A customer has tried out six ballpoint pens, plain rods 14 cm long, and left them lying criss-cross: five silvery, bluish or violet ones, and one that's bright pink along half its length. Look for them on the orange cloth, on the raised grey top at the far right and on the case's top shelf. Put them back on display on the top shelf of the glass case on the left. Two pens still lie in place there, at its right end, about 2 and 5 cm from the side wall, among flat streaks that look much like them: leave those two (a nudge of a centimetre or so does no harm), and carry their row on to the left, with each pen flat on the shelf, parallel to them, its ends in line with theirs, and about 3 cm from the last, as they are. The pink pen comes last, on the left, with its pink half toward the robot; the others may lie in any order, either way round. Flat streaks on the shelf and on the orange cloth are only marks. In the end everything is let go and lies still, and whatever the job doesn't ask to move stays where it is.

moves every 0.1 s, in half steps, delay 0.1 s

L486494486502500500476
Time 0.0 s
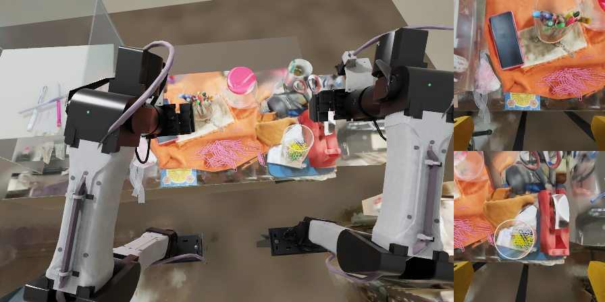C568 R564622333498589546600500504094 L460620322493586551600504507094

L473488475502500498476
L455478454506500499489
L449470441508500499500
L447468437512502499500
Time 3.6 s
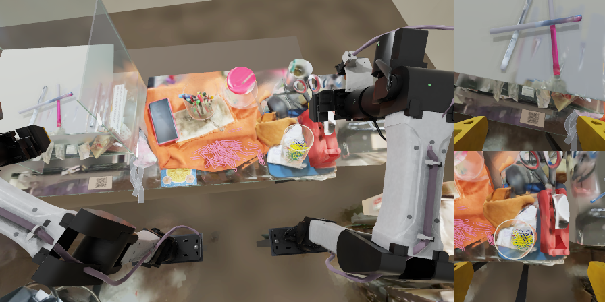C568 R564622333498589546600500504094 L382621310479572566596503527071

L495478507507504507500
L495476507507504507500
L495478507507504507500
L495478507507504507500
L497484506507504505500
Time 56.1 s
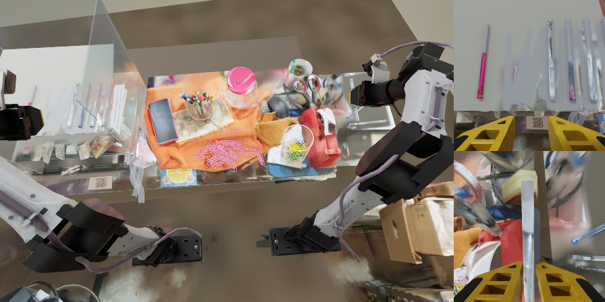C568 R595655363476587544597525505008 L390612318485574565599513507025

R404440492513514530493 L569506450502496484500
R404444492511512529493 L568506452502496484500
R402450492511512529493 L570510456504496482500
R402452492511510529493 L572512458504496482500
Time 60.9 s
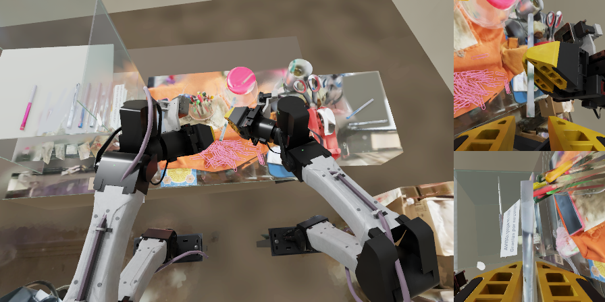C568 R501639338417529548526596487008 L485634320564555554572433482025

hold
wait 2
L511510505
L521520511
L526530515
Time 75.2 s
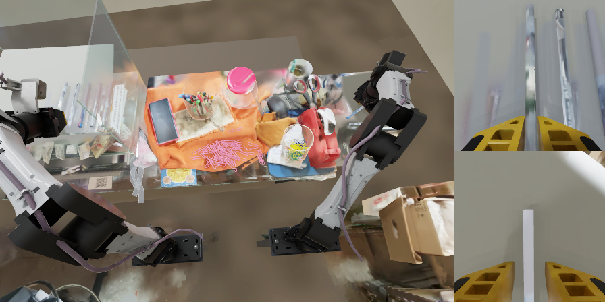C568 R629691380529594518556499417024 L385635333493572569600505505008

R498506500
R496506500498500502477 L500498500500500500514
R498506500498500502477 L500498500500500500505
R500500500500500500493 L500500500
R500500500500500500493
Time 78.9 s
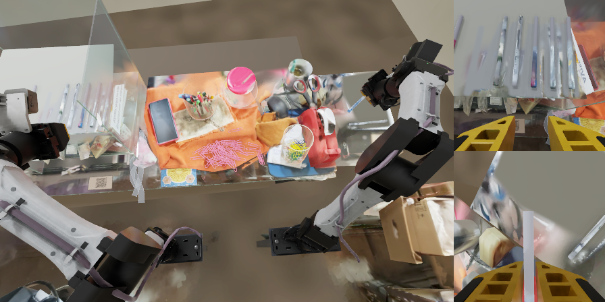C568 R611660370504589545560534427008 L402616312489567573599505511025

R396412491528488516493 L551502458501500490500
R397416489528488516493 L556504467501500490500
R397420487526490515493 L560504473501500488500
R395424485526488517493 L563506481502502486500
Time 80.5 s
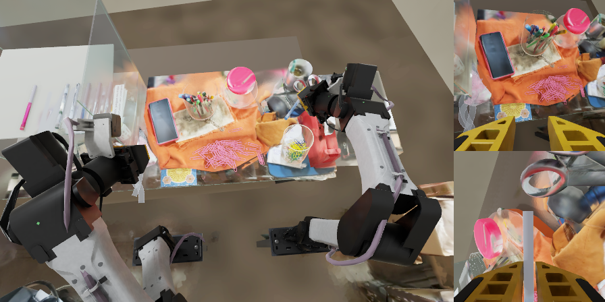C568 R553649359462566564552573455008 L450621305523563575597475491025

R401446466519486523493 L565524528486510464500
R404446464519484523493 L565524530484508466500
R406448462519484524493 L565524532484508466500
R406448462517484524493 L563526532482508468500
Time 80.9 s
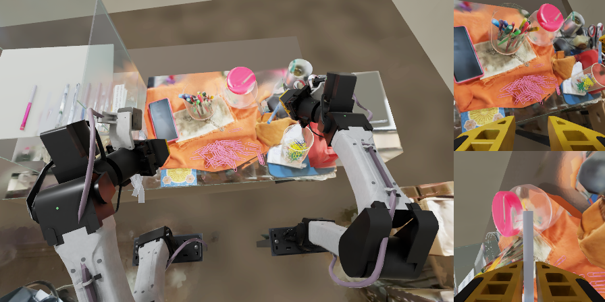C568 R538647356451557566547581465008 L461624310538560570591462483025

R406450458515484524493 L561530532480508469500
R408450459515484524493 L561530532479508471500
R411450457515484524493 L559528531479508473500
R418452458515484524493 L555526527481506476500
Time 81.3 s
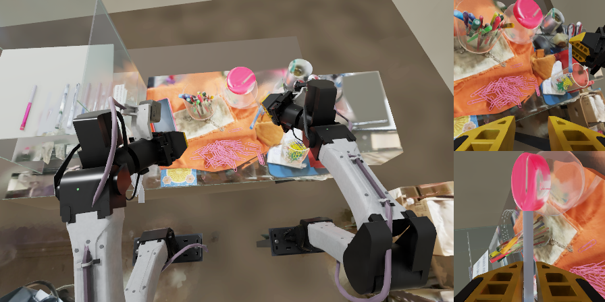C568 R524646352440548564541587473008 L471627315551557564584450479025

R424452459513486524493 L551526524481504477500
R432454460511488522493 L548526522482504480500
R440454463512488520493 L540522519484504484500
R461456471510494513493 L527520513485502488500
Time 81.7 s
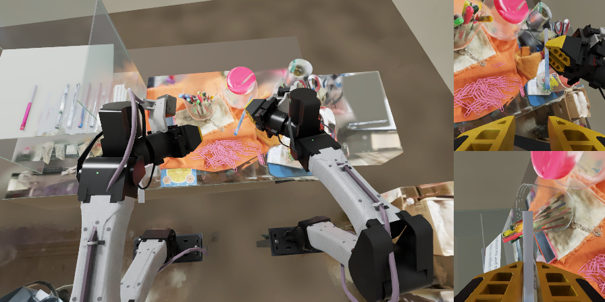C568 R514645348431540561534591478008 L478630319557555560578442479025

R471456474511496511493 L523518513487502490500
R473454477513496512493 L523516513489502491500
R472452479515496512493 L523518513489502493500
R482456482511496507493 L515518510489502495500
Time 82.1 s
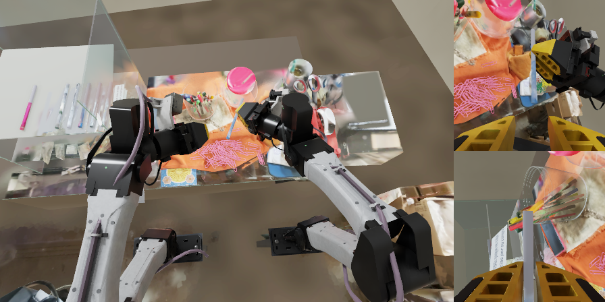C568 R508644345427535558530594481008 L482631320561554558575437479025

R486458482511498507493 L513516510491502495500
R484456482511498507493 L513516512493502495500
R480456481513496508493 L515516510493504495500
R486456484513496508493 L513516510490502497500
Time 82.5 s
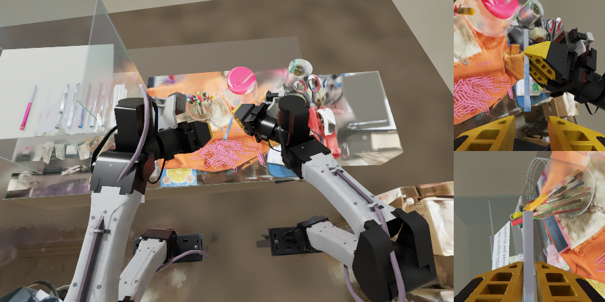C568 R506644344426534558528594481008 L483632321562554557574436480025

R488458484513498508493 L513516510490502497500
R486460482511498507493 L515514510492502497500
R486460482511498505493 L511514509492502497500
R492458487511498505493 L505516509492502499500
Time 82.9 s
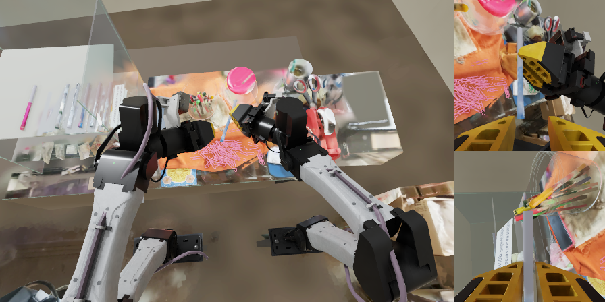C568 R504644343424532557527595482008 L485632321564553556573434480025

R497458490511500505493 L503516508494500499500
R497458490512500503493 L503514508
R497460490512500503493 L503512506
R497460490512498503493 L501510506
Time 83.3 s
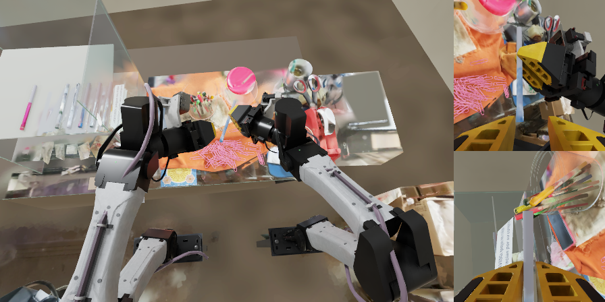C568 R504643343424532557526595482008 L486633322564553555572434480025

R499466492510498503493 L501510506
R498476496506500503493 L502506504
R498486498
R498490500
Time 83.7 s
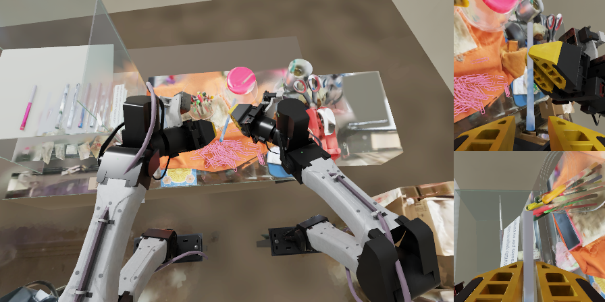C568 R503640342424528558525596486008 L486634322564554554572433482025

R500494502
R500494502
R500494502
R500494502
R500494502
R500494502
R500494500
R500494500
R500494502
R500496502
hold
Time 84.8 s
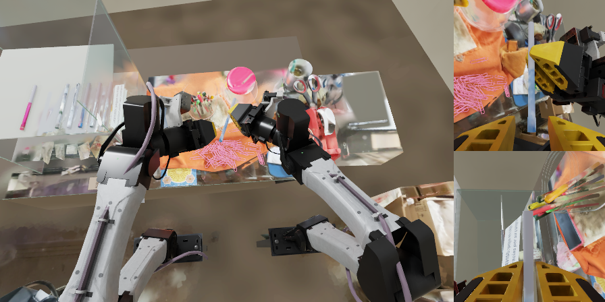C568 R503639341424528558525596487008 L486634322564554554572433482025

hold
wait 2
L511508505
L521516511498502500500
L527528513
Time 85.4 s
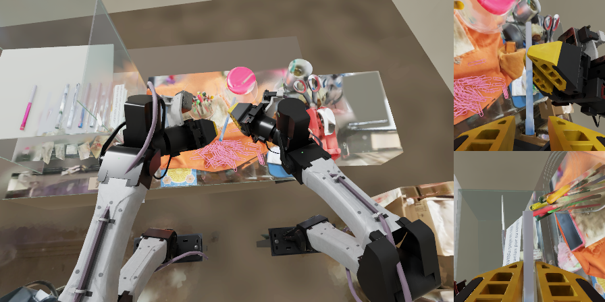C568 R503638342424527558525596487008 L487634323565553554571433479025

L522534517494498503500
L512526514496494503500
L506522513496494503500
L505520513498494504500
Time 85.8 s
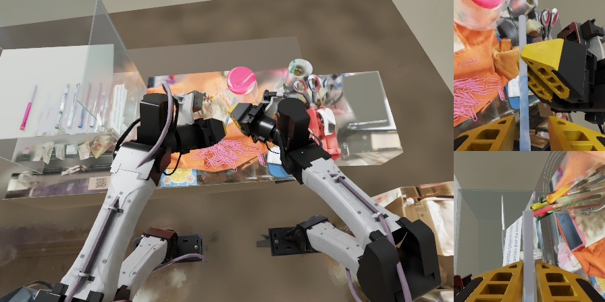C568 R503638342424527558525596487008 L492637325567553552571433478025

L506520513498494504500
L505520511496494503500
L505518511496494503500
L503516510498494502500
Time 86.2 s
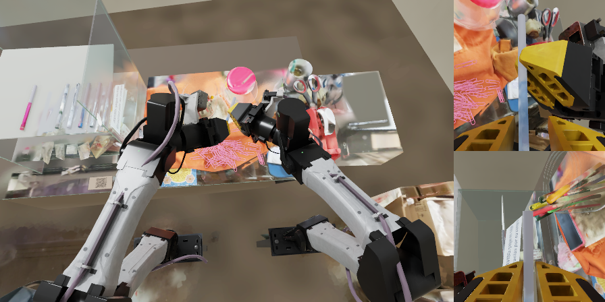C568 R503638342424527558525596487008 L494639326567554552571433478025

L501516510498494502500
L501518510498494504500
L499514508498494504500
L495512505498494504500
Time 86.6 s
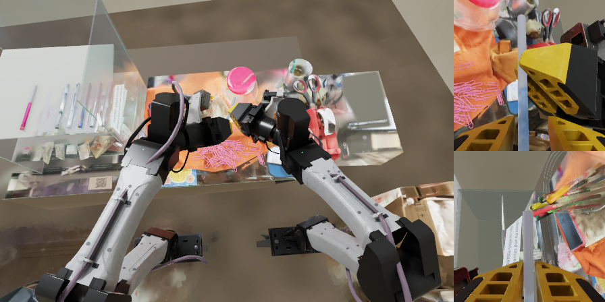C568 R503638342424528558525596487008 L496640327567554552571433478025

L493508505498494504500
L493508505
L494508503
L494506503
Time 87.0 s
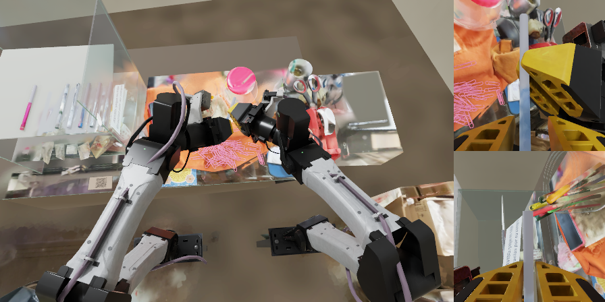C568 R503638342424528558525596487008 L496640328566554552571433479025

L496506503
L496504502
L498504500
hold
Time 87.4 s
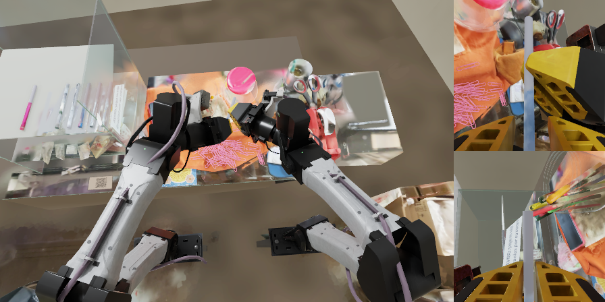C568 R503638342424528558525596487008 L495641328565555553572434481025

hold
hold
L500502498500500500474
L500502498500500500474
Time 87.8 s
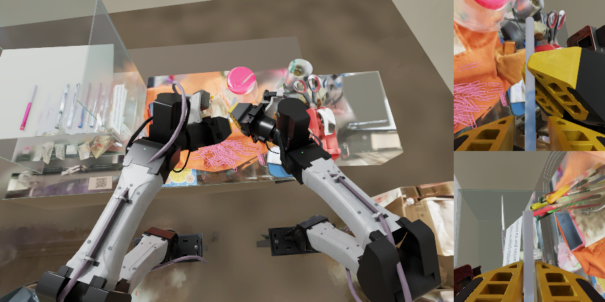C568 R503638342424528558525596487008 L495641328564555553573434481008

L500500498500502500492
L500500498500502500492
L500500498500502500493
R502500498500500500533
R505498495500500500533
R518494484502500500521 L485492490500500502492
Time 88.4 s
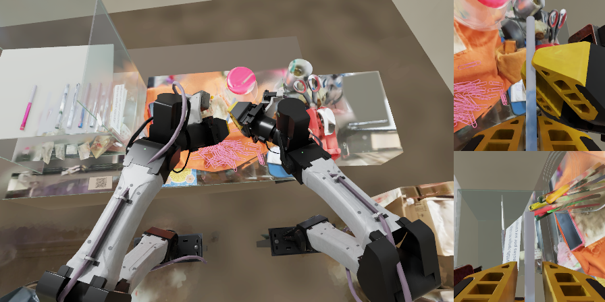C568 R503639341424528558525596486029 L495641328564556553573434482008

R533488476 L470484480500500504492
R550482466500502498500 L451474470503498510492
R561488461497502494500 L437460468510496515492
R567498476490508487500 L431452469514494520492
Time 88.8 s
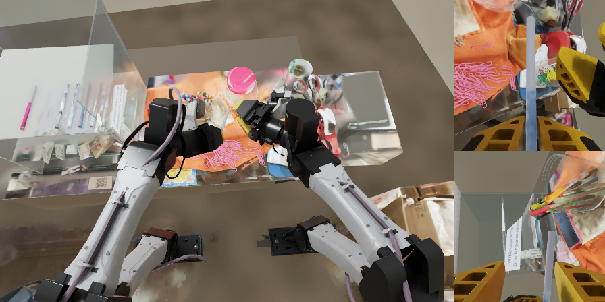C568 R509637339426530560525595483040 L490645322560564547576436489008

R569498496486514482500 L429450473517494522492
R569490514487518478500 L424458475517494524492
R572486523489522476500 L425464473515494526492
R577494531487524474530 L425468471515494528492
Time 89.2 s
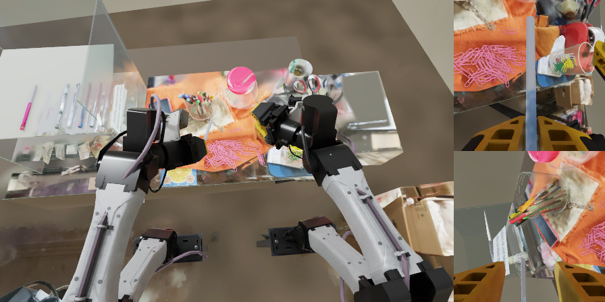C568 R520638337435546560532589467040 L479643313552572547583444494008

R582508536485524474530 L425470471514494530492
R584512536483524474514 L423472469514492530492
R583512532483524474500 L423474469512492532492
R583510532485522474500 L421476466510492533492
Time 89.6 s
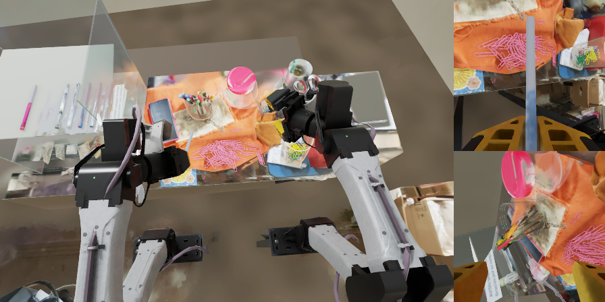C568 R533638342450561561537579451070 L467643305540579546589455501008

R585510530483522474500 L422476464510492533492
R585514530483520476500 L422478462510492535492
R585514528483520476500 L422480462508494537492
R586516524483518478500 L420480462503494539492
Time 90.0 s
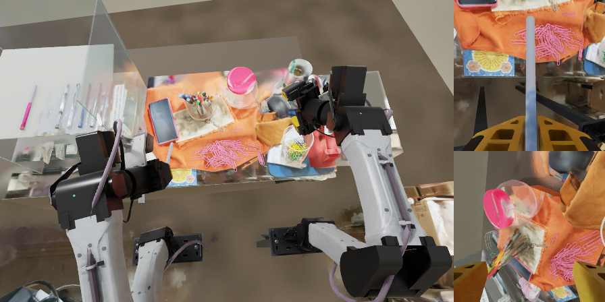C568 R545640347465574558538568437070 L456642296526585546594467509008

R588516523481518477500 L418480460501492540492
R588518523481518477500 L416480460501492542492
R588518521482518480500 L414478459499490544492
R589520517482516480500 L414472463497490544492
